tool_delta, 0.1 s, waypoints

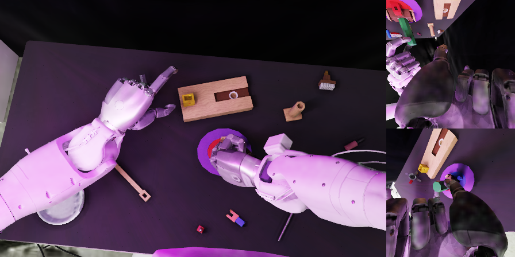R 89 807 172, -6 67 74, 100 4 4, 23, tips -45 -80 197, -43 -113 199, -24 -78 97, -4 -79 90, 16 -86 80. L -57 727 287, 60 58 55, 8 -73 68, 79, tips -55 57 197, -55 150 197, -24 82 99, -5 83 92, 16 87 82. Camera 953, 0 97 26, 100 0 0

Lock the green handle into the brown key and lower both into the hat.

R496500503500500500477t500500500i500500500 L500500500500500500502t500500500i500500500m500500500
